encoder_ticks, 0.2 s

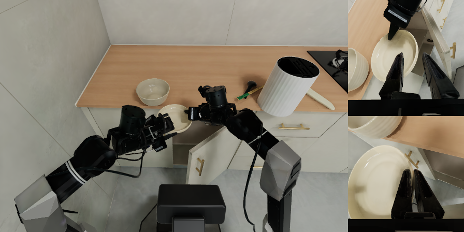R joints 33 117 -122 38 7 25, 410 -30 247, 62 59 -52, 40 -80 -44, 9. L joints -43 95 -99 30 -6 33, 284 32 297, 57 -69 -44, -80 -37 -46, 32. Camera -64 20 753, 66 1 -75, 0 -100 -1
2427,3377,656,2476,2124,2328,9,1561,3134,922,2387,1974,2428,32

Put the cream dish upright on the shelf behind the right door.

2427,3377,656,2476,2124,2328,0,1550,3152,906,2390,1976,2433,32
